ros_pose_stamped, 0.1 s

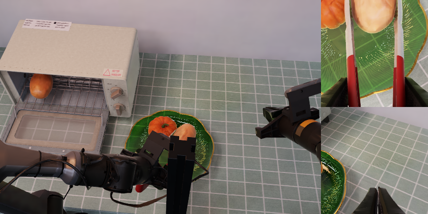R 242 -181 242, 74 35 -57, 42 -91 -1, 0. L 141 68 131, 47 -28 -84, -53 -85 -2, 45. Camera -249 37 926, 58 4 -81, 6 -100 0
right_pose: {position: {x: 0.2421, y: -0.1810, z: 0.2422}, orientation: {x: -0.866, y: -0.191, z: -0.451, w: 0.102}}
right_gripper: {position: 0.0000}
left_pose: {position: {x: 0.1412, y: 0.0677, z: 0.1311}, orientation: {x: 0.921, y: -0.265, z: 0.277, w: 0.071}}
left_gripper: {position: 0.0455}

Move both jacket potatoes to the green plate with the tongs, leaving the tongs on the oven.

left_pose: {position: {x: 0.1427, y: 0.0656, z: 0.1246}, orientation: {x: 0.921, y: -0.265, z: 0.277, w: 0.071}}
left_gripper: {position: 0.0000}
